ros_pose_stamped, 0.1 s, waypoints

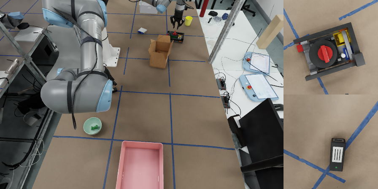R 152 -379 96, 35 18 -92, -50 87 -3, 52. L 652 248 181, 0 0 -100, 89 -46 0, 35. Camera 413 -1115 1010, -4 57 -82, 100 6 0
right_pose: {position: {x: 0.1519, y: -0.3792, z: 0.0962}, orientation: {x: -0.257, y: 0.946, z: 0.040, w: 0.197}}
right_gripper: {position: 0.0520}
left_pose: {position: {x: 0.6519, y: 0.2482, z: 0.1814}, orientation: {x: 0.854, y: 0.520, z: -0.001, w: 0.000}}
left_gripper: {position: 0.0347}

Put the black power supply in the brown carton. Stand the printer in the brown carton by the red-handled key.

right_pose: {position: {x: 0.1406, y: -0.3984, z: 0.0857}, orientation: {x: -0.238, y: 0.949, z: 0.049, w: 0.202}}
right_gripper: {position: 0.0518}
left_pose: {position: {x: 0.6582, y: 0.2767, z: 0.1754}, orientation: {x: 0.769, y: 0.639, z: 0.000, w: 0.000}}
left_gripper: {position: 0.0350}
